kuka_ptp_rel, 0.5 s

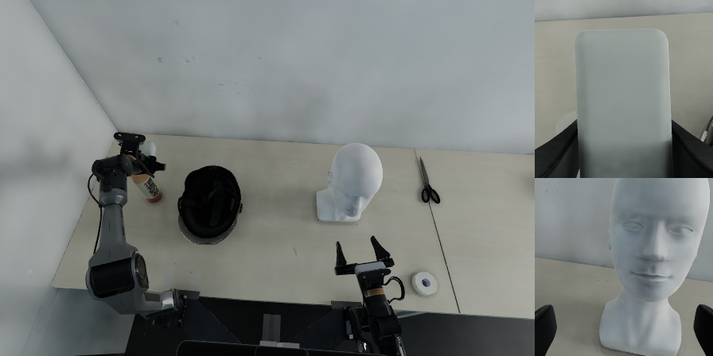R joints 11 5 -2 -2 6 -1, 188 -260 219, 98 19 -8, 20 -98 5, 98. L joints 19 87 -82 -5 52 23, 394 411 277, 61 13 -78, 1 -99 -16, 51. Camera -85 -1 1012, 52 2 -86, 6 -100 2

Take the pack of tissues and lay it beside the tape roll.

R: PTP_REL {A1 6.34, A2 5.74, A3 -6.81, A4 0.15, A5 3.81, A6 -7.58}
L: PTP_REL {A1 -5.51, A2 -5.49, A3 6.46, A4 -3.76, A5 -3.08, A6 9.83}
L: GRIP(10.6)
